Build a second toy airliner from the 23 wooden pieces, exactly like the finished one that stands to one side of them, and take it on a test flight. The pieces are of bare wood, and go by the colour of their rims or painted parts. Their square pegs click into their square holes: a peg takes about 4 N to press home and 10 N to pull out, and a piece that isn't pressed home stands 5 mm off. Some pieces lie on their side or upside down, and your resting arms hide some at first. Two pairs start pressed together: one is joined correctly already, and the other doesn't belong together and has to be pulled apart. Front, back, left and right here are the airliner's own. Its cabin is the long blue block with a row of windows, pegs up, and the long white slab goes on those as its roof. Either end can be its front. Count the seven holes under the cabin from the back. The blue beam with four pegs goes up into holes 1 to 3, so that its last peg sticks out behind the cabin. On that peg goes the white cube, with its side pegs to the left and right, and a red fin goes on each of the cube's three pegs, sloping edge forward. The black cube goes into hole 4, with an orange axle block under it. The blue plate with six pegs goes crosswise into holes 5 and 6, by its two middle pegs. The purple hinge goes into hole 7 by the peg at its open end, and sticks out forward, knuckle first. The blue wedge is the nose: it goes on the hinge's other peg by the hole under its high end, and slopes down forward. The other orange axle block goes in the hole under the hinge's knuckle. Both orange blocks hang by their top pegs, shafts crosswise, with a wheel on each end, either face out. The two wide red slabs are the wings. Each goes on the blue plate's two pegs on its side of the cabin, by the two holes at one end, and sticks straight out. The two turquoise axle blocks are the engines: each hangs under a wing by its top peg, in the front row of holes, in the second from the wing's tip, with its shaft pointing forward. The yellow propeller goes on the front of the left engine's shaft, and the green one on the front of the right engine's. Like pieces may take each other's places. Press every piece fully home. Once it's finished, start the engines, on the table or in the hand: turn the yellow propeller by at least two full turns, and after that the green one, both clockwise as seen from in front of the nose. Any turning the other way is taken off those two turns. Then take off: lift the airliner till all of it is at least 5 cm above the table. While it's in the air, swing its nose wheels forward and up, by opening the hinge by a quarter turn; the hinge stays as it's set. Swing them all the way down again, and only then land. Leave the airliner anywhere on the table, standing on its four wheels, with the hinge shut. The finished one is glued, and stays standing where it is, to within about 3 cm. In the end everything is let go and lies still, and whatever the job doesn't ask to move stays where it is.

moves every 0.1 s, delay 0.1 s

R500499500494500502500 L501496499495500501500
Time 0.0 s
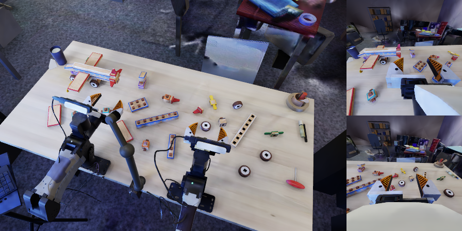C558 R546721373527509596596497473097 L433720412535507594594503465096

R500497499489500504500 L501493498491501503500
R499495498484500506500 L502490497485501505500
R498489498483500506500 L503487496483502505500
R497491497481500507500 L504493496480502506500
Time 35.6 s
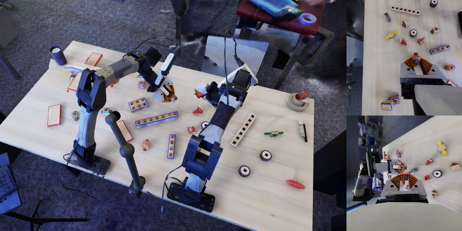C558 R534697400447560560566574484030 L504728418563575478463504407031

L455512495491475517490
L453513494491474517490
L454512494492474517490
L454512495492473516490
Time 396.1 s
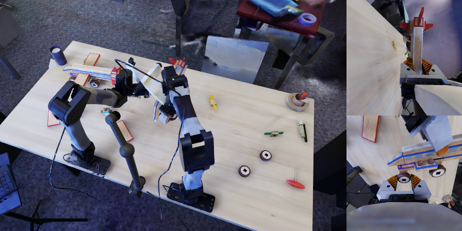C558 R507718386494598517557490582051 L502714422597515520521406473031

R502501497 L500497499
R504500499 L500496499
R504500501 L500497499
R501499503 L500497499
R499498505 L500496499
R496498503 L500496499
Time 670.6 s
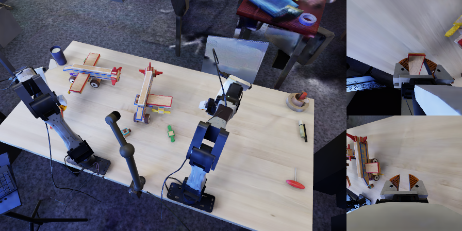C558 R545735402469581550591541490035 L359748409504600500593497537063

R455504475500478503500 L536479483502484494490
R455504475500477503500 L539482484502484494490
R454503474500477504500 L541484485501484494490
R455503473501478504500 L543486487501484494490
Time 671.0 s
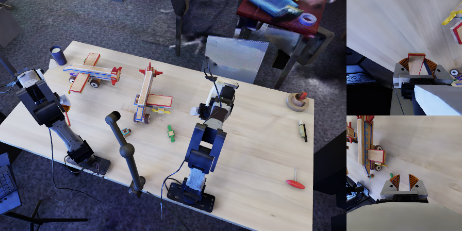C558 R534737397459581542590542508035 L368743403507600502586493550063

R455503472501478505500 L543487488500483495490
R456502472501478505500 L544489490499483495490
R456501473501478506500 L544490492499483496490
R457502472500478506500 L544492494499484497490
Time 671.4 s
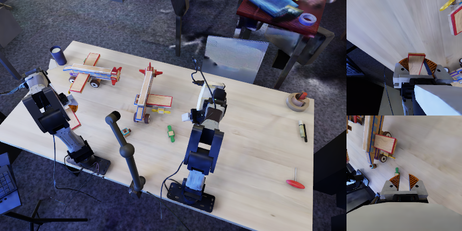C558 R523739391450580532586543526035 L380740400510600502579491561063

R456502470500478507500 L544494495498485498490
R457502470500478507500 L543495496498486499490
R457502469500478508500 L542496497498487500490
R458502468499478508500 L541497498499489501490
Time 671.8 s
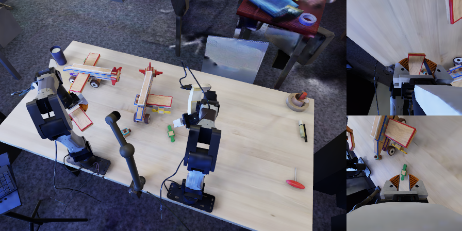C558 R512742385442579521578546543035 L393739399510600500573493568063

R458503468499478509500 L540498498499491501490
R458504467498477509500 L538499498500493502490
R459505466497478510500 L537500498500494503490
R460507466496478510500 L537500498502496504490
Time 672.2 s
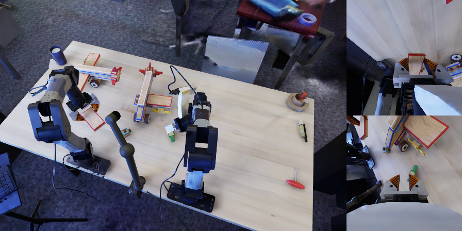C558 R502743379436576510564547560035 L407739399509600499571495570063

R460508465495478510500 L535500499503497504490
R460508465495478510500 L534501498504498504490
R461507465494478510500 L533502498505498504490
R462507465494478510500 L533503496505500503490
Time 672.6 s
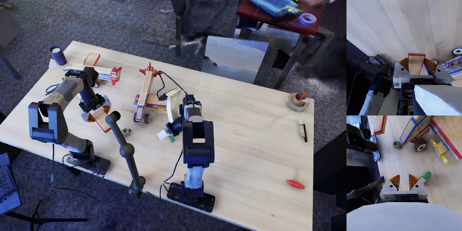C558 R491746373431573494547550573035 L420740398505600498574497567063

R463507466494479510500 L532503496506500503490
R474502474495485509500 L520501498505499502490
R476501477495487508500 L518502498505499501490
R478500481496489508500 L516502498505500501490
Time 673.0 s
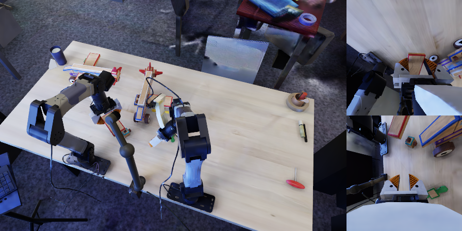C558 R481750366431569478529554579035 L431741395503600500578498563063

R477500481495489508500 L517503496505501501490
R480498484496490507500 L514502497505501500490
R487495490497494506500 L507504500504499500490
R491493493497497505500 L504506502504499500490
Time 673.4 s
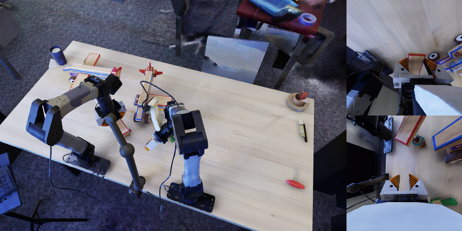C558 R477752362431566470519556581035 L436743393502600502580497561063

R493492493497499505500 L503507502504499500490
R494493492496499504500 L504507502504500500490
R494493492496499504500 L504507502504500500490
R494493492496499504500 L504506502503500500490
